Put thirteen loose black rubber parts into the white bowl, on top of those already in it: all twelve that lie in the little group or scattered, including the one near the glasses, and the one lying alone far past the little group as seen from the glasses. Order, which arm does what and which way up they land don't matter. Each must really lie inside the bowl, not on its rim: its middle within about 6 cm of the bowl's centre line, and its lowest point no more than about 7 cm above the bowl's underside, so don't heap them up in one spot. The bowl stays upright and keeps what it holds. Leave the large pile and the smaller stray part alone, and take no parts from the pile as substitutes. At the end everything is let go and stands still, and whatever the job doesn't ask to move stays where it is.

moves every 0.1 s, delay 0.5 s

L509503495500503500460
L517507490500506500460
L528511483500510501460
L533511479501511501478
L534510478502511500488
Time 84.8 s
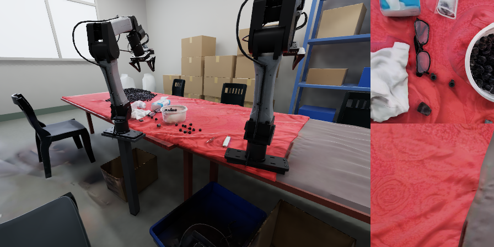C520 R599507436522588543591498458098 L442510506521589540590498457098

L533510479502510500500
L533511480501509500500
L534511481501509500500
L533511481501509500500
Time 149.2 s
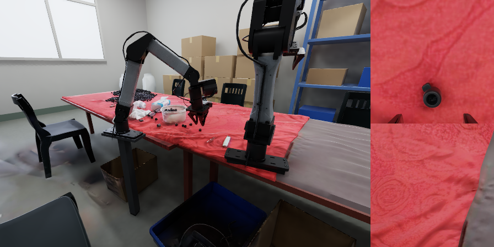C520 R599507436522588543591498458098 L517576451516597520578500438037

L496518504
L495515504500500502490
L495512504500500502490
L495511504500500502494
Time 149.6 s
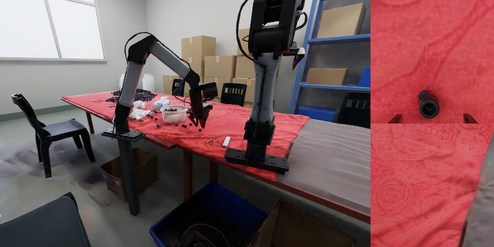C520 R599507436522588543591498458098 L518579451516597520578500438037

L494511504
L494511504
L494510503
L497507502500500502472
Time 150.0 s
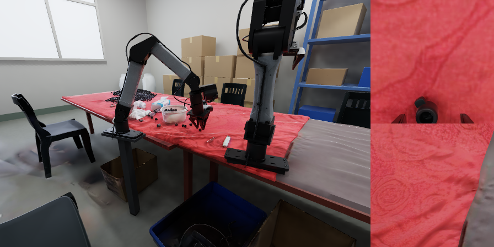C520 R599507436522588543591498458098 L518581451517596520578500438028

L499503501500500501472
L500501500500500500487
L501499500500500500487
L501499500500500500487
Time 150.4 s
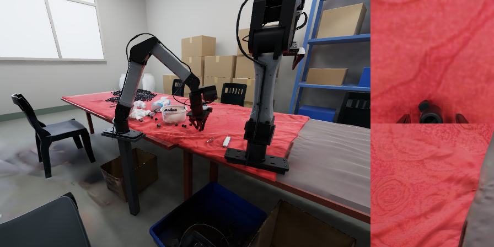C520 R599507436522588543591498458098 L517583452515597520578501438028

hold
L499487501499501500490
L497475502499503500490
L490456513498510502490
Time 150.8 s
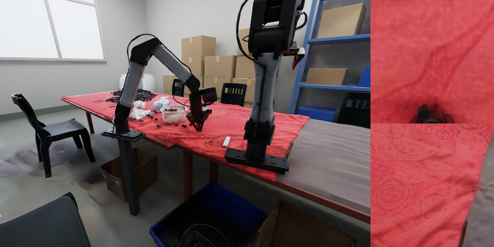C520 R599507436522588543591498458098 L517584452514597520578502438014

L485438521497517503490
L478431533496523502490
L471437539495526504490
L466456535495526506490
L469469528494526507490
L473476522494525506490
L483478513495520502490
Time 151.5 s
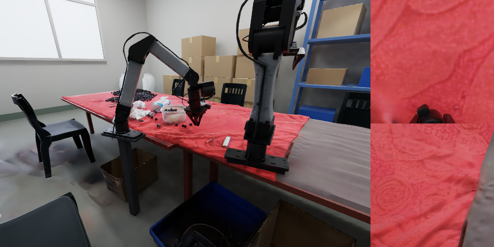C520 R599507436522588543591498458098 L513572461513597519572504430014

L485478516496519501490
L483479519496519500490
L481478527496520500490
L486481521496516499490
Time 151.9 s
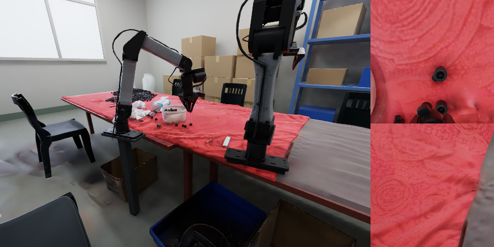C520 R599507436522588543591498458098 L503563475508599513557506418014

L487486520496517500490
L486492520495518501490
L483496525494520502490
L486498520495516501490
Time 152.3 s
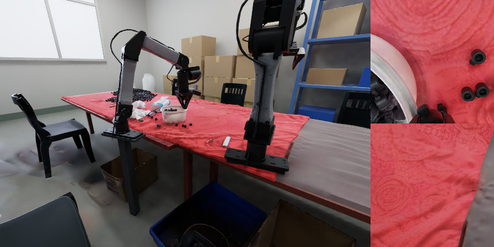C520 R599507436522588543591498458098 L496560484505599509544506410014

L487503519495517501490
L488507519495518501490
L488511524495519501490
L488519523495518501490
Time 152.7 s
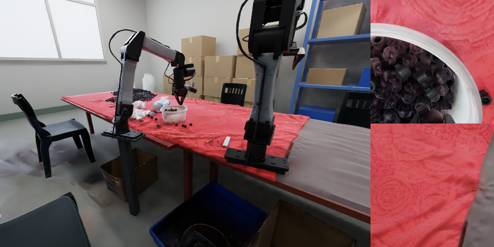C520 R599507436522588543591498458098 L490558494503600507531506405014

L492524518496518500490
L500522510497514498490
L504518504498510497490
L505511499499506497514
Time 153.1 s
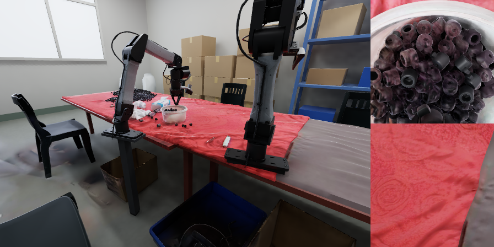C520 R599507436522588543591498458098 L483562503499600503518504402014

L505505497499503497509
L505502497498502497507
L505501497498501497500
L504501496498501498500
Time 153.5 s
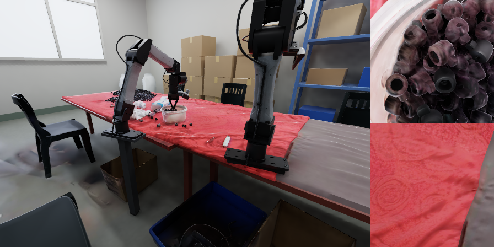C520 R599507436522588543591498458098 L480569508497600501505501400014

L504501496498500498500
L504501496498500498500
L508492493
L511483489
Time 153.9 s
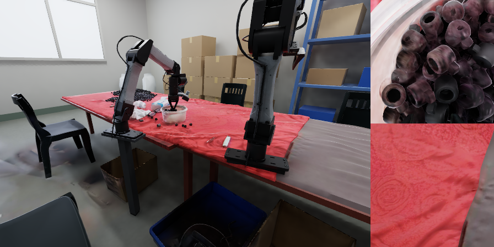C520 R599507436522588543591498458098 L480570509497600501502501400023

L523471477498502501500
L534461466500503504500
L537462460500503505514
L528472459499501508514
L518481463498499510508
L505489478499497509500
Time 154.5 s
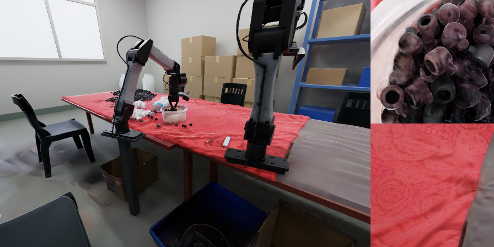C520 R599507436522588543591498458098 L482569507498600500501500400023

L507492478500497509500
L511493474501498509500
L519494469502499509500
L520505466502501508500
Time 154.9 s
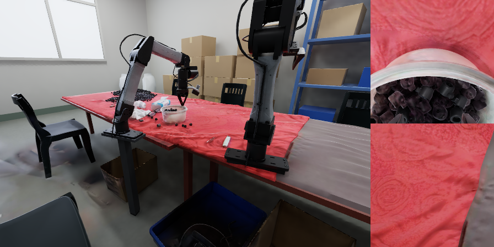C520 R599507436522588543591498458098 L497559494497600500492500400036

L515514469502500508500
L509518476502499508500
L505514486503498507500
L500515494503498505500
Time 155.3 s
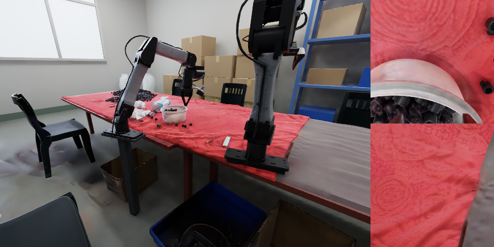C520 R599507436522588543591498458098 L503559486491600500492499400036

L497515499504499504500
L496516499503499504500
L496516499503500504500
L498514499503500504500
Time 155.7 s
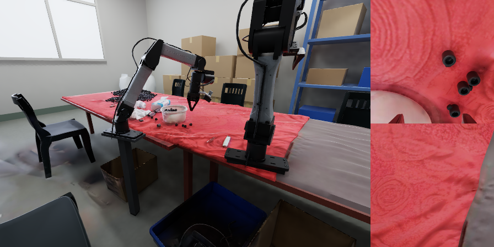C520 R599507436522588543591498458098 L508564476485599499488497401036

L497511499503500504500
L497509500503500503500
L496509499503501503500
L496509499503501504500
